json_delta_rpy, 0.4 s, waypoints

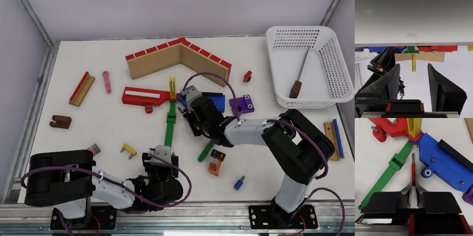R 320 -37 19, 63 41 -66, 54 -84 0, 10. L 189 56 51, 98 -11 -18, 11 99 1, 54. Camera -177 -14 929, 50 3 -87, 0 -100 -3

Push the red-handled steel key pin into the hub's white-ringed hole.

{"right": {"position": {"x": -0.1, "y": -0.3, "z": 0.9}, "rotation": {"roll": -0.2, "pitch": 0.0, "yaw": 0.0}, "grip": 0.00}, "left": {"position": {"x": 11.5, "y": -9.0, "z": -9.6}, "rotation": {"roll": -2.4, "pitch": 0.0, "yaw": -0.6}}}
